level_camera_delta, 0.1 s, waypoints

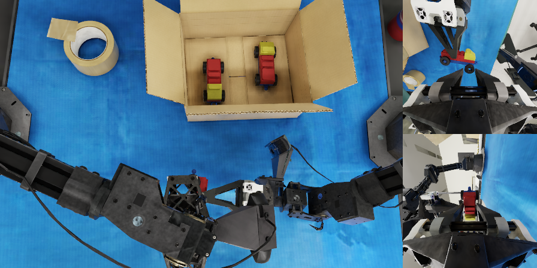R 23 651 29, -100 2 8, 2 100 1, 31. L -14 608 -19, -3 100 4, 5 4 -100, 27. Camera 789, 2 98 21, 100 -2 0

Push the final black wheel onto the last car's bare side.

R500500500499499501486 L504490502499500497489
